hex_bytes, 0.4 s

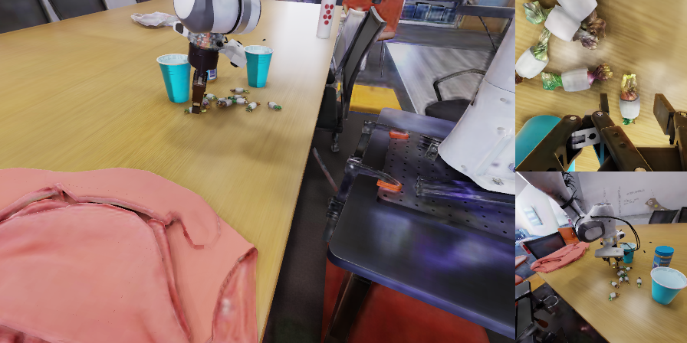R -150 357 767, -19 98 0, 10 2 -99, 48. Camera 378, 3 60 80, 100 -5 0

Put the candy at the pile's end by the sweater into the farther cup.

7F87FB805800800800776
